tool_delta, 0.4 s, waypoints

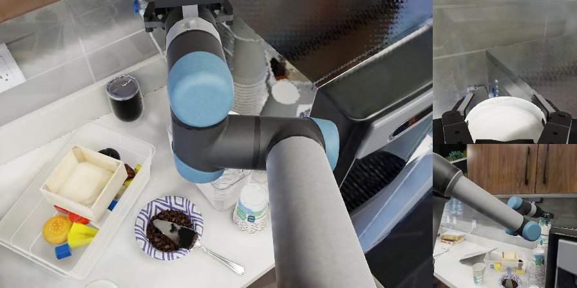R -52 432 586, -12 26 96, 99 0 13, 52. Camera 895, 0 83 56, 100 0 0

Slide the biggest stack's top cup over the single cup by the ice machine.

R448582369501500500499
